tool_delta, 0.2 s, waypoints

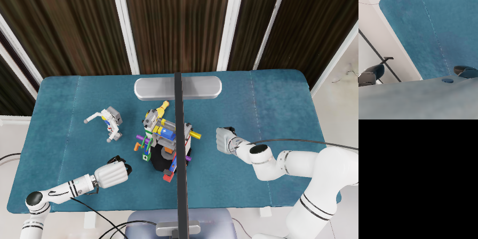R 223 981 451, 69 71 14, -69 59 41, 101, tips -15 70 143, -23 158 148, -24 69 86, -40 74 74, -55 78 62. L -230 1060 398, 9 73 68, 99 -15 4, 15, tips -13 98 114, 3 115 148, 10 72 83, 28 75 80, 45 79 71. Camera 1238, -1 87 49, 100 1 0

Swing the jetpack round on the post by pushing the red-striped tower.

R500500500500500500505t500501500i500499500 L490506509489500516485i500499500
